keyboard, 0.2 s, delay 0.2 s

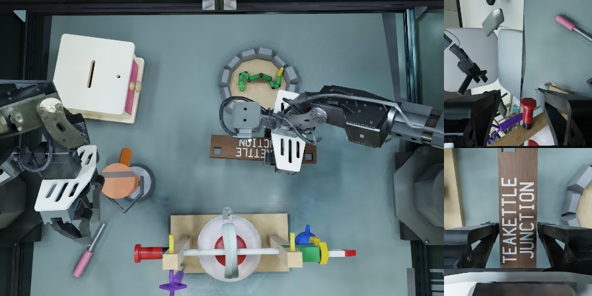R 91 781 94, -32 93 -19, 7 22 97, 48. L -207 616 -52, 1 64 -77, -2 77 64, 41. Camera 858, 0 99 12, 100 0 0

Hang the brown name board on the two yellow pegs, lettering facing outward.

R> a5 r18 s1 k8 x43
